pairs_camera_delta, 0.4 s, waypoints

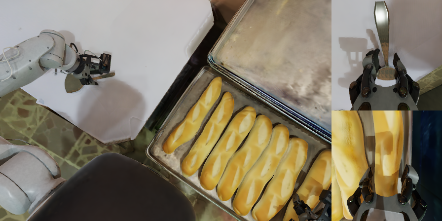R 510 337 798, 37 -28 89, 80 58 -14, 86. L -289 -131 911, 28 23 93, -2 97 -24, 34. Camera 890, 0 -24 -97

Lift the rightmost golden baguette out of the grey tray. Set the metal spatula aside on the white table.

R: position x=-2 y=+5 z=+17 rotation rx=-0.1 ry=-0.4 rz=+0.1 grip=-1 | L: position x=-1 y=+4 z=+15 rotation rx=+0.0 ry=-0.3 rz=+0.1 grip=-1
